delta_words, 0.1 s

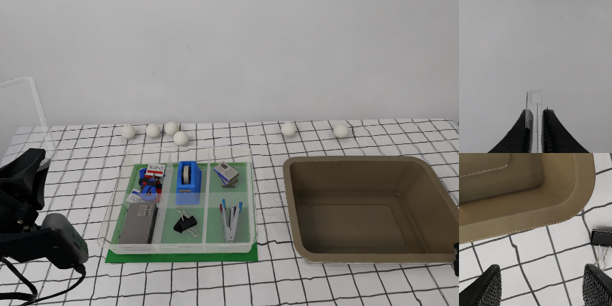R 347 413 156, 4 98 21, 98 0 -21, 50. L -264 277 254, 6 0 100, 0 100 0, 6. Camera 546, -2 73 69, 100 3 0

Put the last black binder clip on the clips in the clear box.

R right 34 down 9 near 15 tipnear 1 cw 2 open 1 L right 0 tipaway 0 close 6
